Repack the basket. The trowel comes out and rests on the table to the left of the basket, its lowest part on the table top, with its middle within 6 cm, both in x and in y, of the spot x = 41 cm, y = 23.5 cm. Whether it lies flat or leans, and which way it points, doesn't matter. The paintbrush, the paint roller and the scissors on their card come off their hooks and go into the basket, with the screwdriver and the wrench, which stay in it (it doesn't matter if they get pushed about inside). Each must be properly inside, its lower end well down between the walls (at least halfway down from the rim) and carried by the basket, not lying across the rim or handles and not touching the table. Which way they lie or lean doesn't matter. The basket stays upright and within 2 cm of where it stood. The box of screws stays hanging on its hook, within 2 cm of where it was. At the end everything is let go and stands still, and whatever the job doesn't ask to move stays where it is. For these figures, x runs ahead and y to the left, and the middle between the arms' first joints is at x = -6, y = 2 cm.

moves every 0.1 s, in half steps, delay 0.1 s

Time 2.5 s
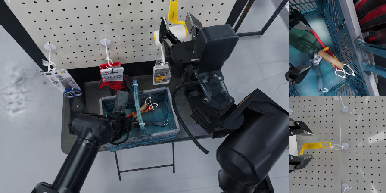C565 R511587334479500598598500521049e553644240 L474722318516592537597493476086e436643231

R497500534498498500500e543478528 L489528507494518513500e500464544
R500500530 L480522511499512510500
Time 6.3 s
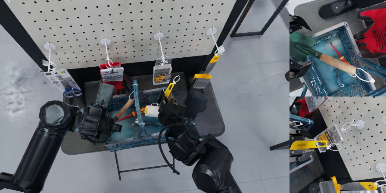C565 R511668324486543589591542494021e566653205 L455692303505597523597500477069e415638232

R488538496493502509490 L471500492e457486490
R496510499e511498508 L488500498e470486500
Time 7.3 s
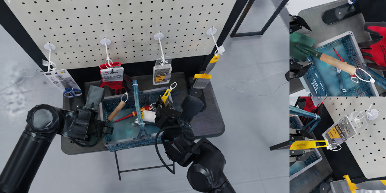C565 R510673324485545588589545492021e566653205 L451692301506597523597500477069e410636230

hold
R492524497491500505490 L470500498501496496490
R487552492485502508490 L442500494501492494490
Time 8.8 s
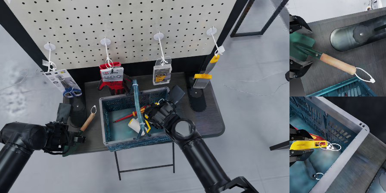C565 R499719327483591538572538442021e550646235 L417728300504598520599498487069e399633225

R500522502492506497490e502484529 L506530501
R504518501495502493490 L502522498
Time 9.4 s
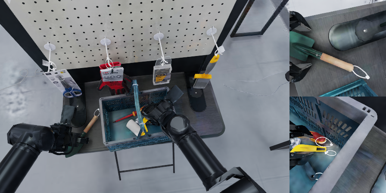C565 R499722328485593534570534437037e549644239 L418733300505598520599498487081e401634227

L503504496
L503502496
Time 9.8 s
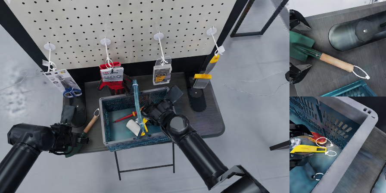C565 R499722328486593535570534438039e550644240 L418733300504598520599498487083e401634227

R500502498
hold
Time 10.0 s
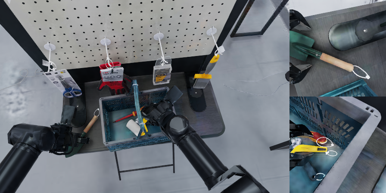C565 R499723327485593534570534438039e550644240 L418733300504598520599498487083e401634227

hold
hold
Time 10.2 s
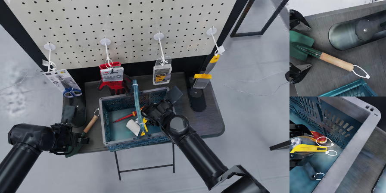C565 R499723327486593535570534438039e551644240 L418733300504598520599498487083e401634227

hold
R505468493502498502500 L498478498
R510438485503498506500 L499454496502500500500
R518410484514494504500 L497426510516496500500
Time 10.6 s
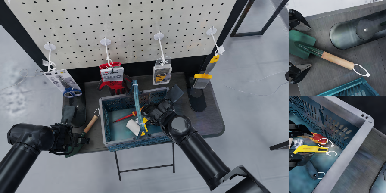C565 R500718327484592535570535438039e553645238 L419730300504598519599498487083e400633225

R524394483520492501500 L496414518524494501500
R530388490532490490500e577504468 L495410522530492502500
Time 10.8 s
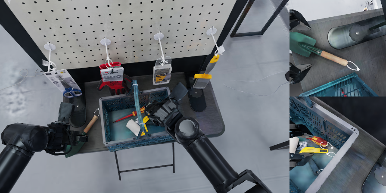C565 R502705325482589542572541443039e561646233 L419719302503596528599500489083e395633220

R535390497539488479500e572496477 L498406528536490501500
R548410501541486469505 L502406531540488501505
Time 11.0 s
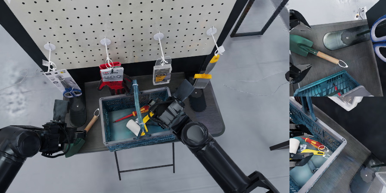C565 R506696326486585551575542449039e567646231 L419712305502592538600501492083e392633216

R560428504543488467505 L502410531542488502505
R578444507543492465506 L506410531542490502507
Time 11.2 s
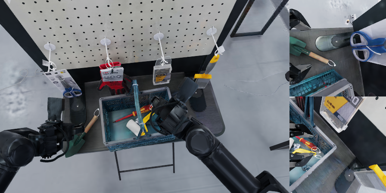C565 R514684327495575566584539462043e575645229 L420699311499583556600502498087e389633209

R578452507541490467500 L504410533540490503505e496512457
R581456513541490465505 L505408535542490502507e503516464
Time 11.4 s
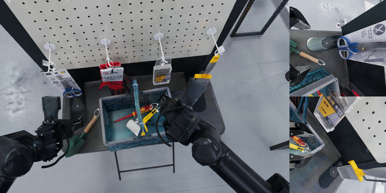C565 R522678329501563578589534471045e582643226 L419689315495574567600504503090e388634205

R584458517543492465500 L511408536544488500505
R584460519541492465500 L512414532540490499500
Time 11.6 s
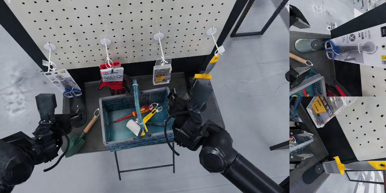C565 R529674331505552585593528477047e587641225 L420681318492564576600504507093e388635203

R586462520539492463500 L514414534540490499500
R580464521539492467500e537480477 L508422531536490501500
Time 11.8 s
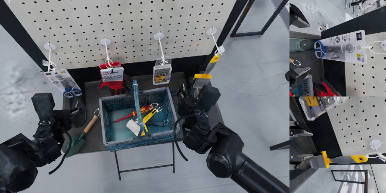C565 R537669334509537593597519483048e593638222 L420672322489552585599503511094e389637201

R576472520535494468500e529486478 L513434526530492500500
R563482515526498475500 L509450519522494501500
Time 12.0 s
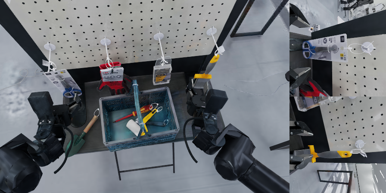C565 R544664336509521597599510489048e597636221 L421664325485541590599502515095e390638201

R551486513521498483500 L510464515516496500500
R525496505509498491500 L505480509508498499500
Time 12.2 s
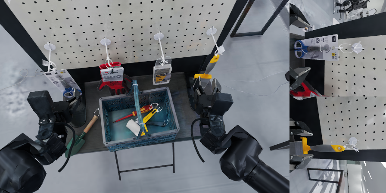C565 R551661338509509599600502491048e599635219 L421659328483533593598501518095e392639201

R512506502 L504492503
L502496500
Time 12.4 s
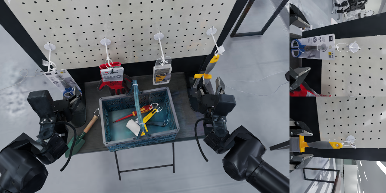C565 R552661338509508599600501491048e599634219 L422658328483532593598500518095e392640201

hold
L502496502
L502496502
hold
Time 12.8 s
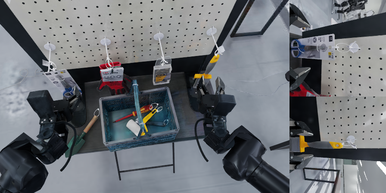C565 R552661338509509599600500491048e599634219 L422658328483532593598500518095e392640201

hold
hold
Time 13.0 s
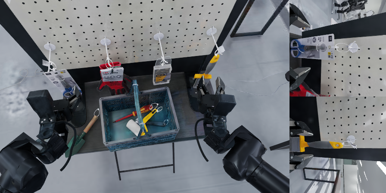C565 R553661338509509599600500491048e599634219 L422658328483532593598500518095e392640201

R501504522 L497506522
R504506545 L494512546502500500500
R505500551 L489512553
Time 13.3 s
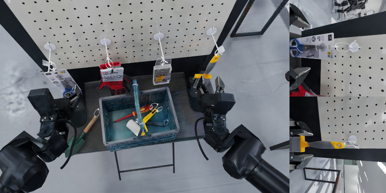C565 R553663341509510599600500491048e598635220 L422659331483532593598500518095e393640203

R504498547 L491508549
R503498537 L493506537
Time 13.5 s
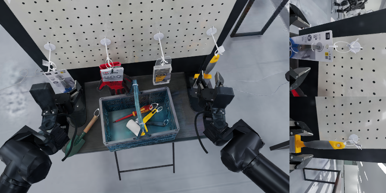C565 R553663347509509599600500491048e596636224 L420661337483532593598500518095e396640207

R502496529 L496504528
R502496516502500500462 L498502516502500500466
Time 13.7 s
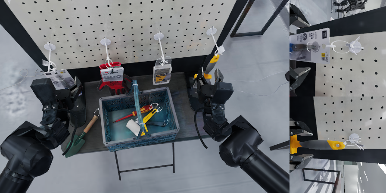C565 R554663350509509599600500491048e594636225 L420661340483531593598500518095e397640209

R499496508502500500462 L499500508502500500466
R499496504502500500474 L498502502500500500474
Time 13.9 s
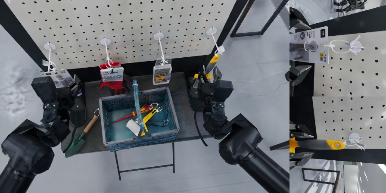C565 R554663350509509599600500491022e594636226 L420661341483530594598500518074e397640210

R497496504500500500490 L498502500500500500488
R498496502500500500490 L498502500500500500487
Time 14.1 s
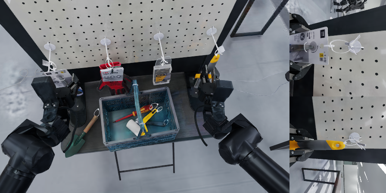C565 R554663351509509599600500491022e594636226 L420661341483530594598500518074e397641210

R498496502502500500490 L498502500500500500487
R498496500
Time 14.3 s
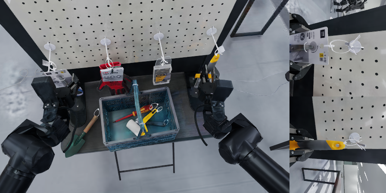C565 R554663351509509599600500491022e593636226 L420661341483530594598499518074e397641210

hold
hold
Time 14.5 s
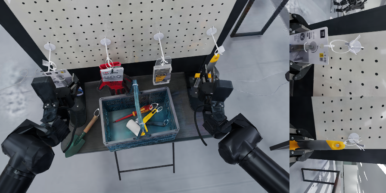C565 R554663351509508599600500491022e593637226 L420661341483530594598499518074e397641210

hold
R501488496 L499490496
R501476492 L499478492
R503476480 L500478486
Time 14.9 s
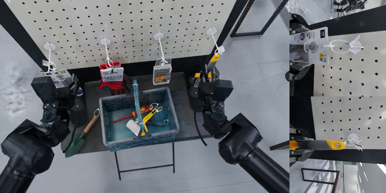C565 R554661350509508599600500491022e594636226 L420660340483531594598500518074e397640210

R506482473 L501484480
R507490467 L504490472
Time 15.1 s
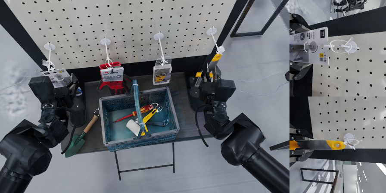C565 R554659348509508599600500491022e596635225 L420658339483530594598499518074e396640209

R507490465 L504486468
R505496460 L505484466
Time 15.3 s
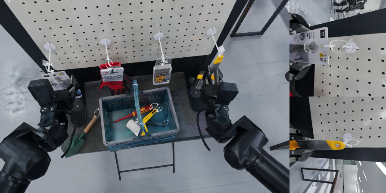C565 R554657345509508599600500491022e599634223 L421657336483531594598499518074e395640207

R504500458 L503486466
R492502455493500505490 L505492464
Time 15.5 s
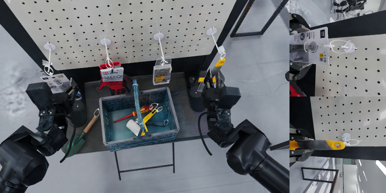C565 R555657340509508599600500491022e601632220 L421655332483530594598499518074e393639204

R483500449488502511490 L505496462
R454492451479502521490 L514500457496500497490
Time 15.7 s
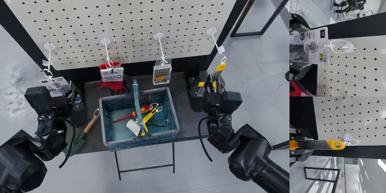C565 R554657337510511599599503490022e603632219 L422655329483530594598500518074e392639202

R429492456472502528490 L522502455495498495490
R410484468469504534490e463532507 L548506462490496486490
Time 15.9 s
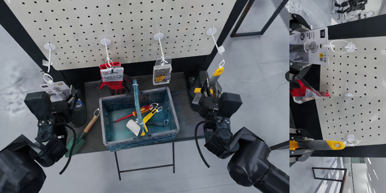C565 R549658331510522597599510488022e603632218 L423655325483532593598499519074e391639199

R403488475467506538490e443544517 L571512469483496477490
R412500482473504535490 L599514485476494467490
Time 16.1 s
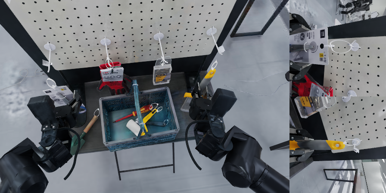C565 R537658327508539592596523482022e597636219 L430658320483541590597493522074e395642199

R423518488478504529490 L611516499473492462490
R435554489476504525490 L608522509477492465490
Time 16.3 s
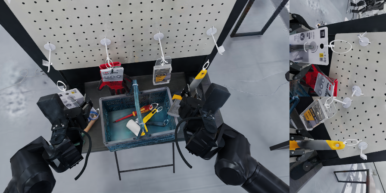C565 R531659326505545589593530479022e593639220 L437661318485550585596486525074e400645202

R437578489477502523490 L593534511478494469490e590532534
R453576490481502518490 L570540505483496476490e568522519
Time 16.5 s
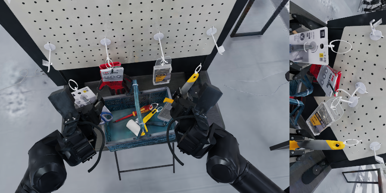C565 R525665325502553585590536475022e587642221 L447664319489559580593477530074e408648206

R465562491486502512490 L550536505488496482490
R485536494491502505490 L524520501493498491490
